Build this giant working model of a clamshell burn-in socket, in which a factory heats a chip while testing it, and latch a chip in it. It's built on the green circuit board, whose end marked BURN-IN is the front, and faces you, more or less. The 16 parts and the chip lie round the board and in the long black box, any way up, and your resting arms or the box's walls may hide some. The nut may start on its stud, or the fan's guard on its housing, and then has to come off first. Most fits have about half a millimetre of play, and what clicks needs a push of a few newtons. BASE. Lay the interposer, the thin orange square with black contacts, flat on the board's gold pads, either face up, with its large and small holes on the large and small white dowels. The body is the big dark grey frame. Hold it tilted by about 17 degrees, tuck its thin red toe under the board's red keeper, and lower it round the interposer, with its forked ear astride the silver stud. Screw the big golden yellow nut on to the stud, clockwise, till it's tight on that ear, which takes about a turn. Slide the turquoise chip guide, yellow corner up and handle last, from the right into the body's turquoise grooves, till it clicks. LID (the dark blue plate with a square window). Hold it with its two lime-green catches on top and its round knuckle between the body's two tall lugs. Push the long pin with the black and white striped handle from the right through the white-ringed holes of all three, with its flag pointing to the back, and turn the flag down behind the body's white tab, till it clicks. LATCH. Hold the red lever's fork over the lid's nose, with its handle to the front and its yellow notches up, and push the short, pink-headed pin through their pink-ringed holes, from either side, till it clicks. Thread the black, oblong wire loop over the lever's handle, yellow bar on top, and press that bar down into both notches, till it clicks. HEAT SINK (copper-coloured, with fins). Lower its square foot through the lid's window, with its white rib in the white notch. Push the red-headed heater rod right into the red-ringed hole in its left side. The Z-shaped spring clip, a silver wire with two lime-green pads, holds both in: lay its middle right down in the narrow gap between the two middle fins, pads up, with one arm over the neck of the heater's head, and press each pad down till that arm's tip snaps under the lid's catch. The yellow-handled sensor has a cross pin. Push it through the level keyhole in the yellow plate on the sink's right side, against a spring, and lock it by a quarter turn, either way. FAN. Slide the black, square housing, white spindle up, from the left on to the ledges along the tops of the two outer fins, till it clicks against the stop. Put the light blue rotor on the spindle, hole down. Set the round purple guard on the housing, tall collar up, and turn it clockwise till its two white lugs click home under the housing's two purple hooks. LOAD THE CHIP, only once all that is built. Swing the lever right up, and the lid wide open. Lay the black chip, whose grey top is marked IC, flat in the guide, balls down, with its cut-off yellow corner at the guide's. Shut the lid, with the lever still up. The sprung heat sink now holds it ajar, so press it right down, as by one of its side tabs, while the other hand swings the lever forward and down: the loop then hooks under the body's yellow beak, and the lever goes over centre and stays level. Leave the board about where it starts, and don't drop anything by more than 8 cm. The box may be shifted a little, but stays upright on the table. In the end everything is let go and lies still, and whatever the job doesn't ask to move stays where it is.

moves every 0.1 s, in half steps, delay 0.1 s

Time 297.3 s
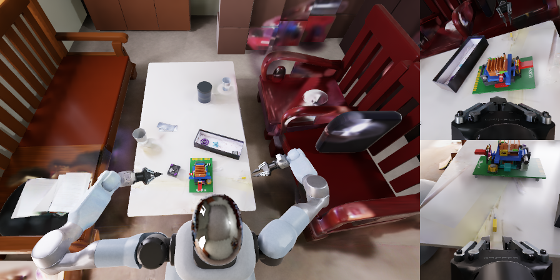C558 R575836394425566489486501599022e624736327 L440795378570560538516539409000e367718266

R461522487503500492500
R475510488
R483508493
R486514497500500498500
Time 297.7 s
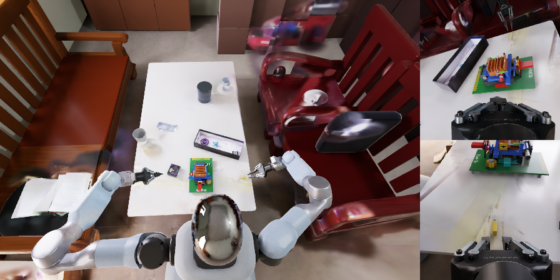C558 R569839393427568490486500599022e625735326 L440795378570560538516539409000e367718266

R483516493500500496500
R483514491e505508490
R490506493e505510490
R492504497
